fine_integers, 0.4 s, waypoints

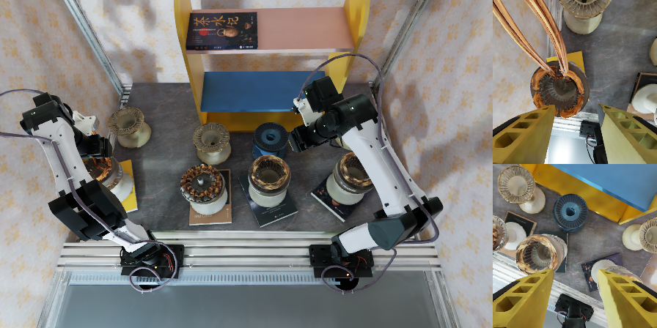R 272 -174 282, 35 16 -92, 43 -90 0, 56. L 252 454 229, 21 5 -98, 15 -99 -2, 53. Camera -177 -13 949, 48 1 -87, 0 -100 -1
27161,-17371,28159,-29251,-6651,-5944,5634,25223,45431,22911,-30797,-2228,-3255,5347

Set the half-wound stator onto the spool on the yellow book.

27133,-17390,28180,-29254,-6630,-5943,5624,24301,44156,27162,-30729,-1845,-5490,5408
